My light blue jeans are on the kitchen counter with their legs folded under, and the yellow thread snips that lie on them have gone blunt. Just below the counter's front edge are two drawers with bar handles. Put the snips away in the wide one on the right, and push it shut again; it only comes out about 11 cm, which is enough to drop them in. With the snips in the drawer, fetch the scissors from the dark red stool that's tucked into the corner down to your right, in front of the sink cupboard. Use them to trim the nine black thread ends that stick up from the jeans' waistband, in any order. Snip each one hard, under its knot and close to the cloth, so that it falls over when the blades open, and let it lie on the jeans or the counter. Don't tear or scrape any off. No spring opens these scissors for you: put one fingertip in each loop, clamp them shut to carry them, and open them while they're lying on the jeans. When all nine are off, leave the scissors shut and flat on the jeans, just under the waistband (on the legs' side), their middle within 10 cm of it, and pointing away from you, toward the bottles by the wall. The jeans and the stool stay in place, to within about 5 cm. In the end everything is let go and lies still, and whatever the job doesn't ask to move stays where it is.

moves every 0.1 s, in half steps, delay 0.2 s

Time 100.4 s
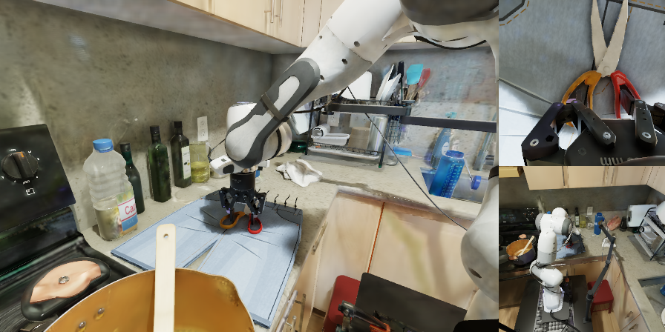C520 R498606408500600500596500472062e571474341

R494498515
R494500512
R498502507
R498504504
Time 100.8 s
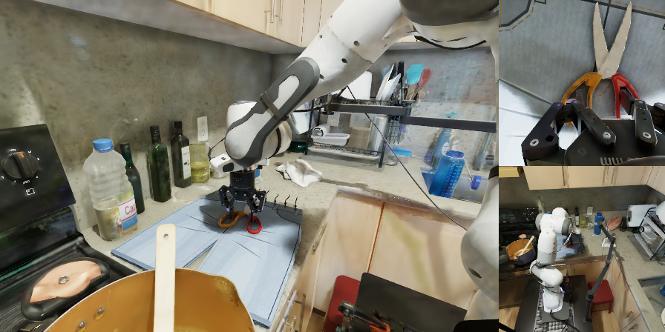C520 R497605409499600500596501472062e571475341

hold
R502504499
R503504498
R502502496
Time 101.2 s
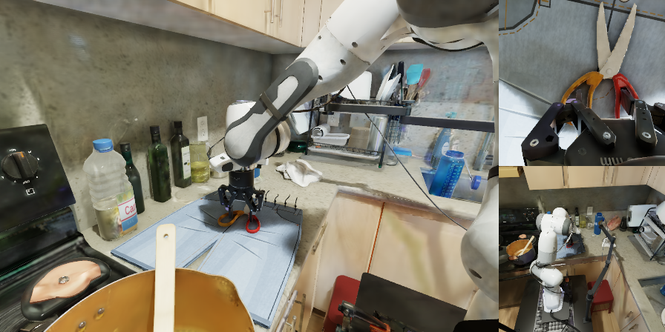C520 R497605410499600501596501472062e570475342

R502502496
R502502496
R502502496
R502502496
R502502496
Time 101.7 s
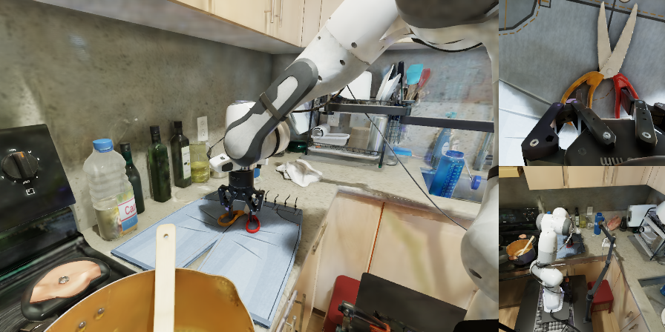C520 R497605410499600501596501472062e570475342

R503502508
R504502518
R509500534
R514500550
R518498559
R519498564
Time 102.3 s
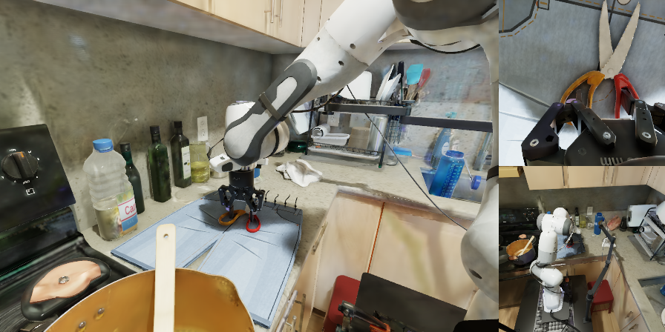C520 R497605412500600500596500472062e570476344

R517498560
R516498556498494501500
R516496546498494501500
R512496539500494503500
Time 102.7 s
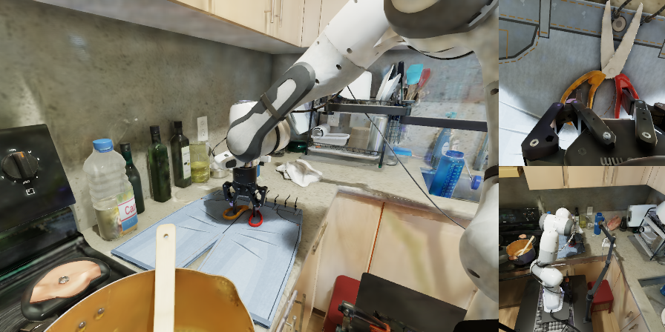C520 R500606419501600500595499470062e570478347

R511494527500494503500
R509492518
R507492512501494502460
R507490509501494502460
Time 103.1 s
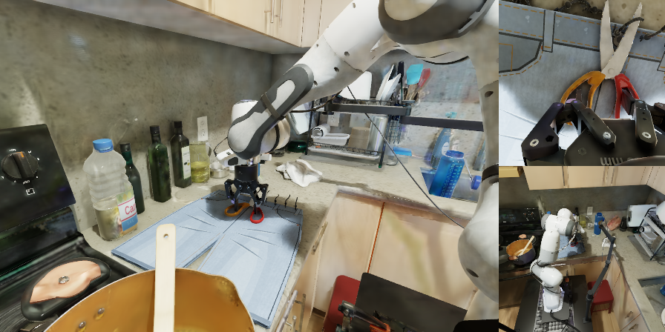C520 R500606423500600500595500470062e571479349

R506492508501494502460
R503496508500494503460
R505498506500494503460
R505498506500494503460
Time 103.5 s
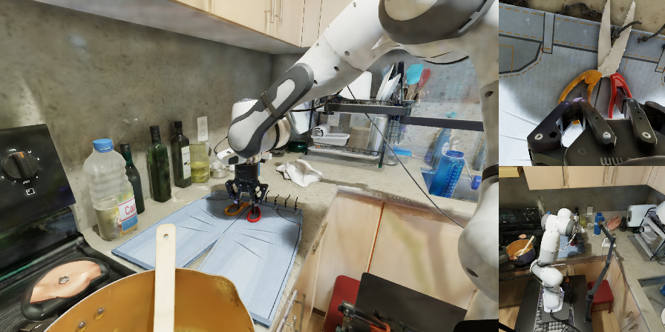C520 R501605423501600500595499470045e571479349

R505500506500494503509
R504502505500494503509
R504502505500496503523
R501502504500500503519
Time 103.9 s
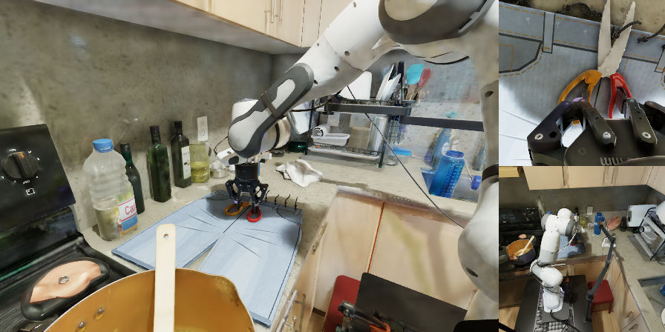C520 R501605424501600500596499472047e571479349

R498502501501502502518
R497500502501502502512
R494496502
R494492502
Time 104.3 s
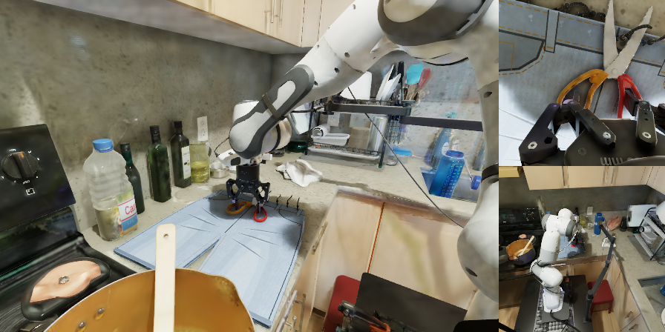C520 R502606424501600499596499473070e571479349

R494490502
R496490501
R496490498
R496492498
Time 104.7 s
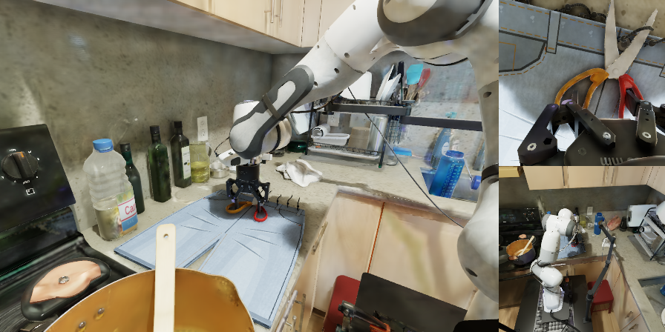C520 R502606424501600499596499473072e571480349

R496492495
R496492495
R496492495
R496492495
R496494495
R498496494
R498500494
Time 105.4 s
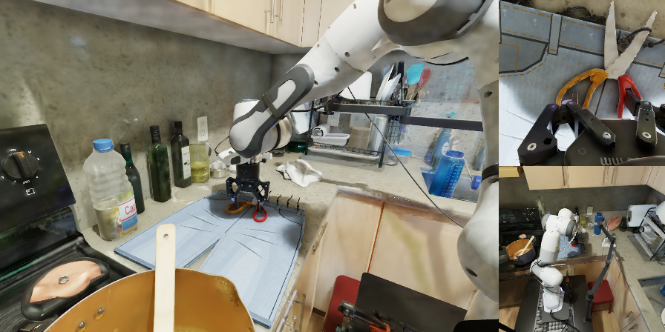C520 R502605425500600500596500473072e571479349

R499502493
R501502494
R502502496
R503502498
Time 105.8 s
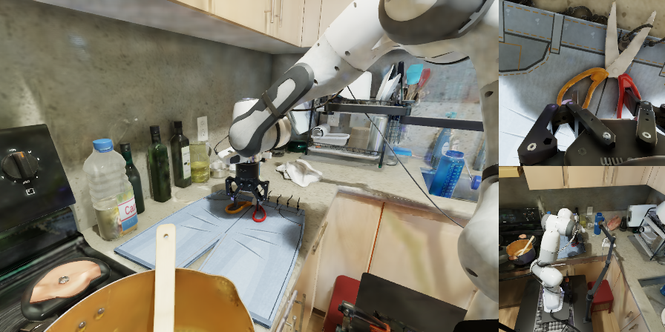C520 R501605425500600500596500473072e571479349

R503502498
hold
hold
hold
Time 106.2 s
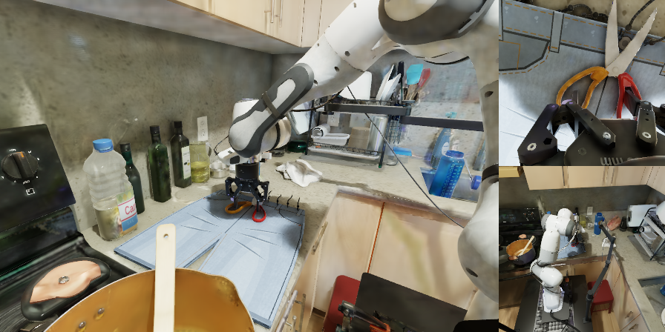C520 R501605424500600500596500473072e571479349

hold
hold
hold
hold
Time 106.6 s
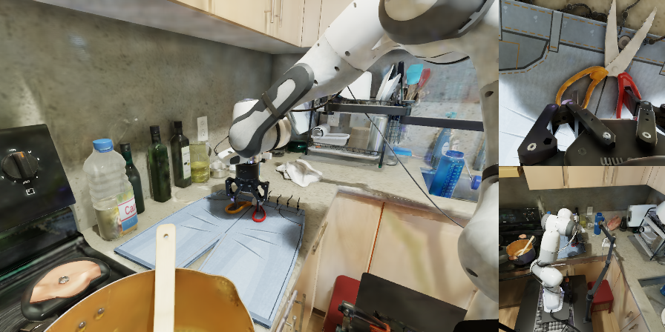C520 R501605424500600500596500473072e571479349

hold
R501498502500500500483
R501496502500500500483
R501496502500500500471
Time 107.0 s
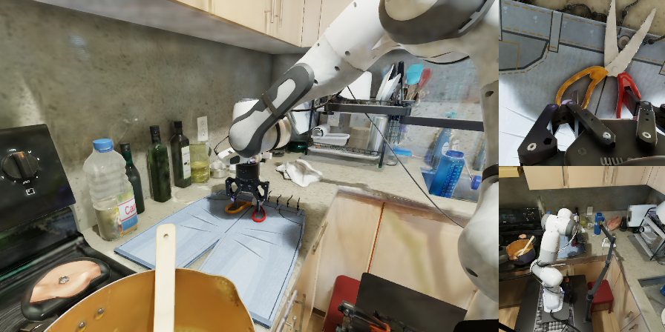C520 R501605424500600500596500472070e571479349

R500496500500500500481
R500498500500500500460
R500498497498500501460
R500500497498500501462
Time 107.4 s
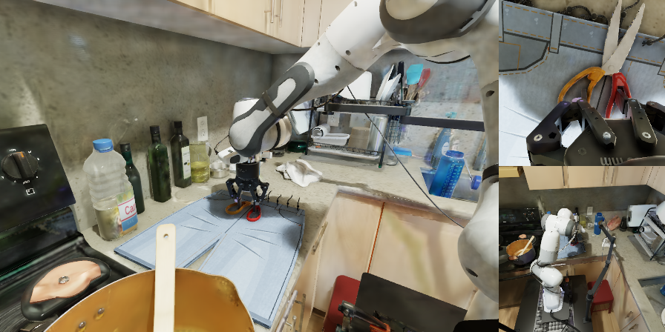C520 R501604424500600500596500472043e571479348

R500502497498500501472
R500500500500498500473
R500500500500498500473
R498492491500498500473
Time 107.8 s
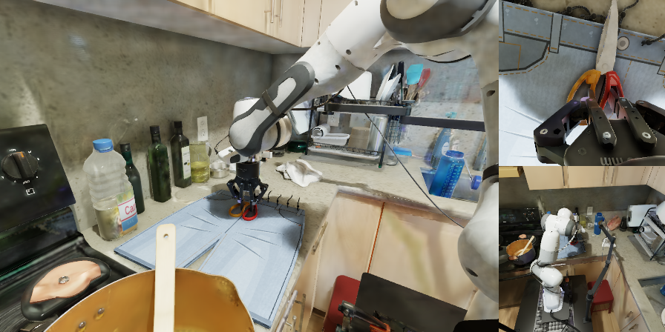C520 R501604424500600500596500472026e571478348

R496486482
R504486459
R509486440
R518486425
R521486420
R524488418
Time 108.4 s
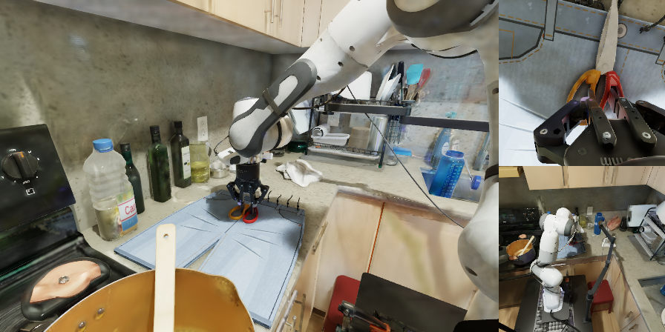C520 R502604419500600499596499473026e572476345

R527488418
R522496440
R515502463
R506504485
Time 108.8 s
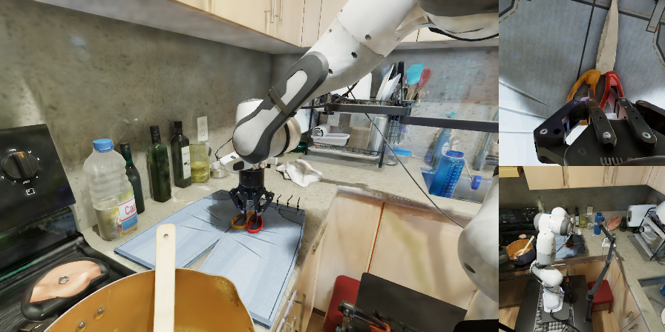C520 R505604406500600498596499473026e573472338

R500508497
R497508500501502502514
R497508500500502500512
R497508500500502500512
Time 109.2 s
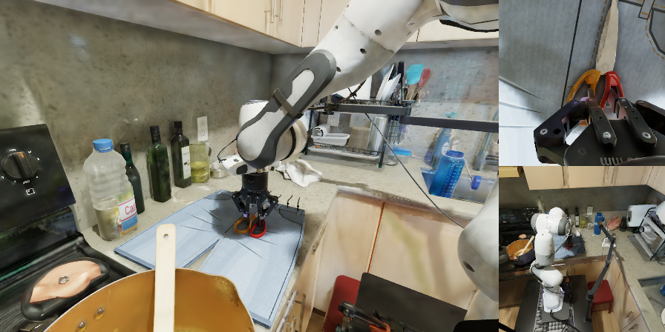C520 R507604403500600500596500473026e574470334

R496508501501502502505
R494504502501500502505
R494504505501500502505
R494504505501500502523
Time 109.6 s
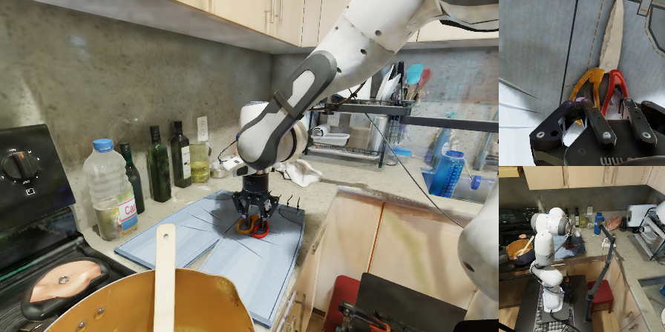C520 R507605402500600499596499473038e574470334

R495506506501500502519
R496506511500500500518
R499504516500500500509
R502502522
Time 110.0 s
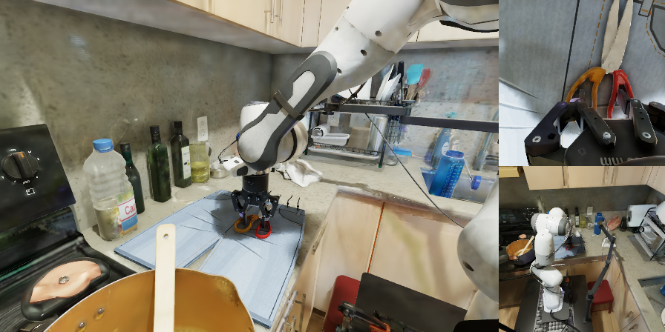C520 R507605403500600500596500472057e574470335

R502500526
R498500524
R498500520
R495500516
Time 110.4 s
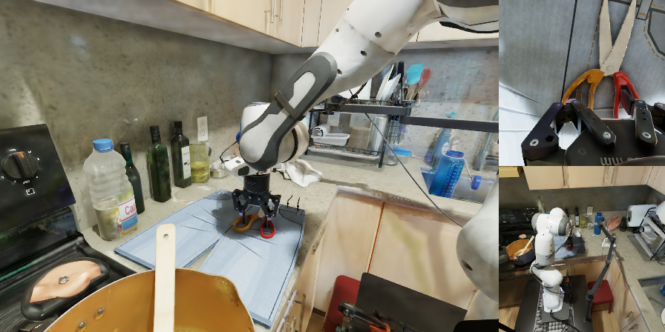C520 R508605404499600500596501471062e575470335

R495500514
R495500514
R495500514
R497500512
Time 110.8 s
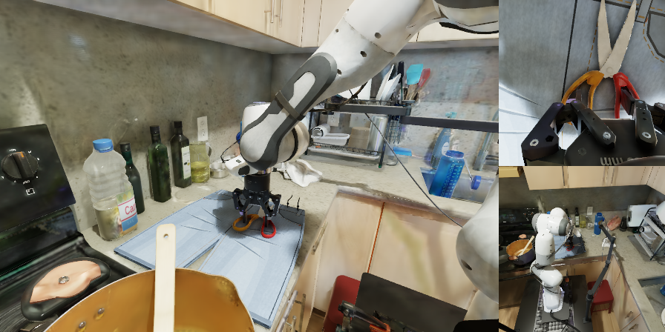C520 R508605404499600500596501471062e575471336

R499502508
R501502504
hold
R504500499
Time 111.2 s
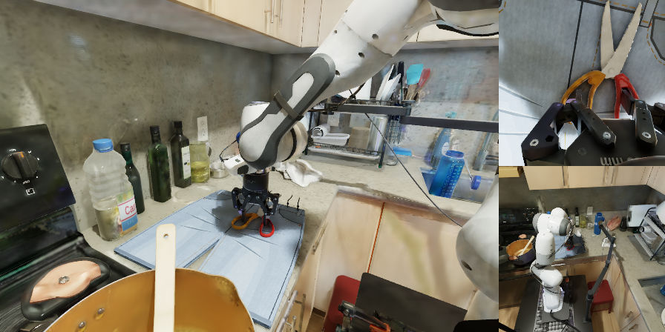C520 R507605406499600501596501471062e574471337

R506500498
R506500498
R503500498
hold
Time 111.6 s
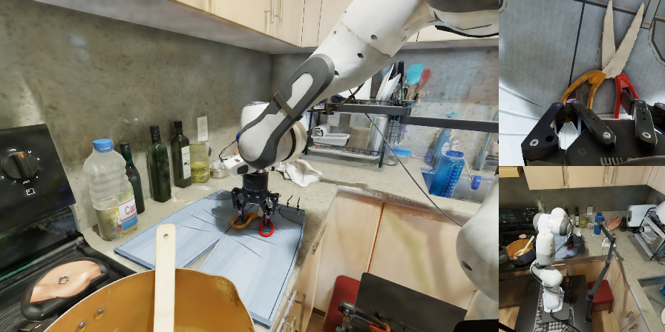C520 R507605406499600500596501472062e574471337

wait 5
R500498510
R500498520
R503498536
R503500549
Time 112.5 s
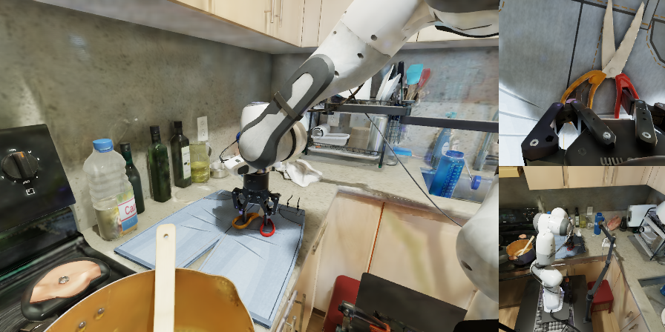C520 R507605407500600500596500472062e574471337

R503502556
R504502558
R506504553
R508504549
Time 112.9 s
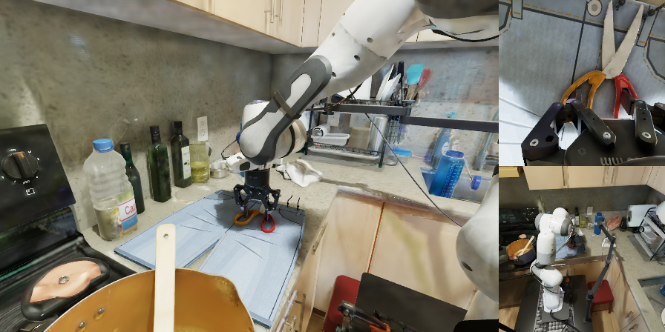C520 R508605412500600500596500472062e574473340

R508502539
R507502532
R503498520
R501498512
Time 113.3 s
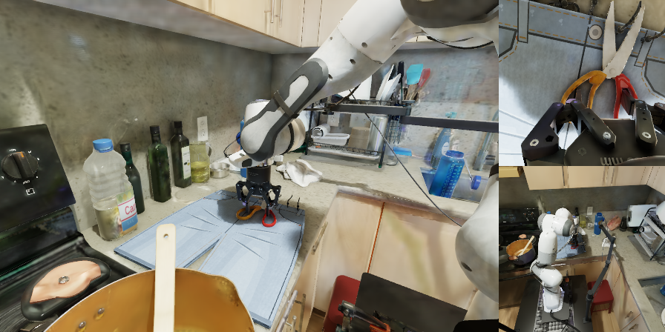C520 R510605419500600500596500472062e574474343

R499498506500500500460
R498498501500500500460
R498498501500500500460
R498500501501500502460
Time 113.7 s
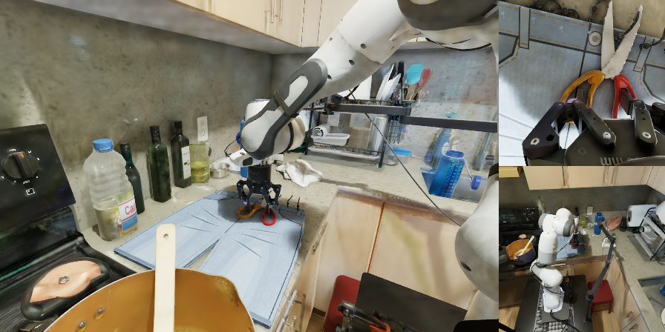C520 R510605420500600500596500472054e574475344

R497502502501500502460
R497504502501500502460
R497504502501500502508
R497506502501500502508
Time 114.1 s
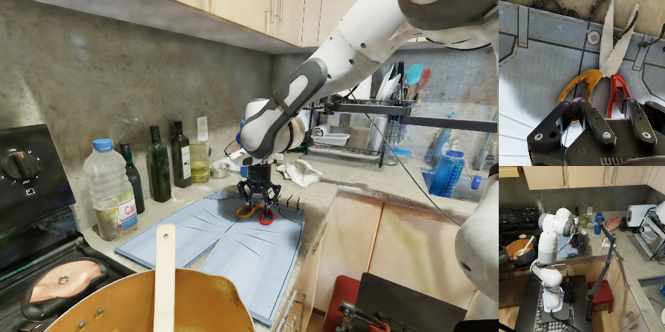C520 R510604420501600499596499472045e574475344

R497508502501500502522
R497508502501500502518
R497506502501500502518
R495504504501500502511
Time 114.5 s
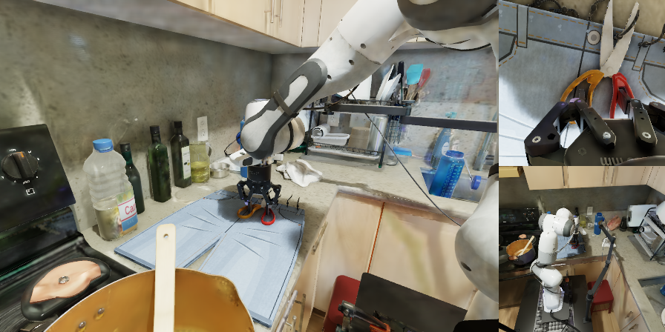C520 R511605420501600499596499473057e574475344

R495502504
R495500504
R495498504
R495496504
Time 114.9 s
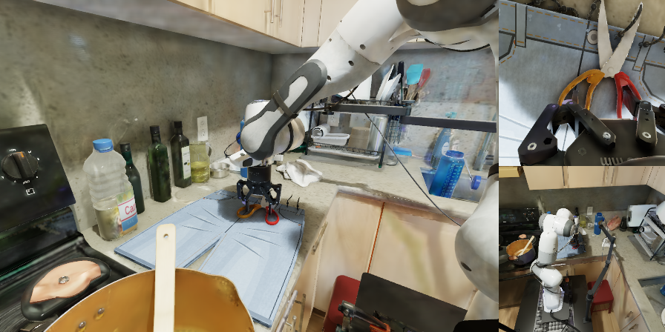C520 R511605420501600499596499473071e574475344

R497498502
R497498502
hold
hold
